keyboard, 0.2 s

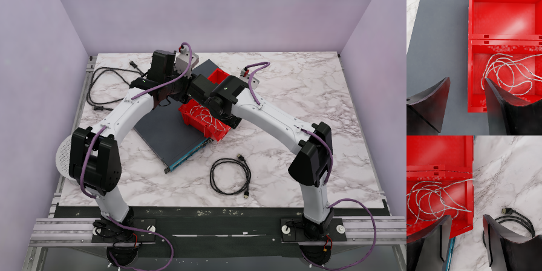R 83 766 493, 32 76 56, 80 11 -60, 44. L -61 777 599, 47 63 62, 80 -1 -60, 47. Camera 948, 0 88 48, 100 0 0

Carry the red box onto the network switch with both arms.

R> a1 f2 w1 j1 L> d1 f2 s1 x1
